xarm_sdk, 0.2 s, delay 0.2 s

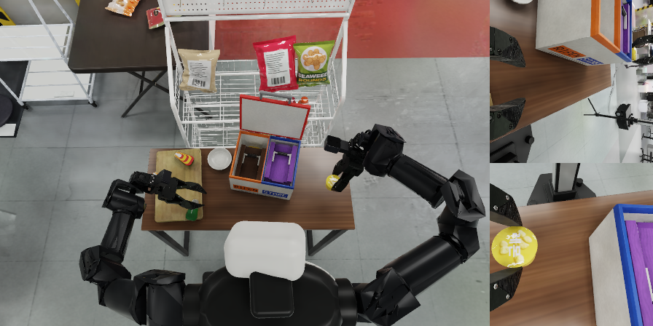R 407 -283 141, -20 29 -93, 94 -21 -27, 57. L 377 203 97, -16 -85 -50, -98 18 0, 47. Camera 9 43 1347, 38 0 -93, -3 -100 -1
right.set_servo_cartesian([407.5, -282.9, 140.5, -163.9, -13.4, 73.4])
right.set_gripper_position(509)
left.set_servo_cartesian([377.1, 203.2, 96.6, 179.9, -59.9, -100.3])
left.set_gripper_position(420)

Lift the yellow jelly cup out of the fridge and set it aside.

right.set_servo_cartesian([397.4, -309.6, 96.8, -163.5, -13.3, 73.0])
right.set_gripper_position(447)
left.set_servo_cartesian([377.0, 203.3, 96.4, 179.9, -59.8, -100.3])
left.set_gripper_position(413)
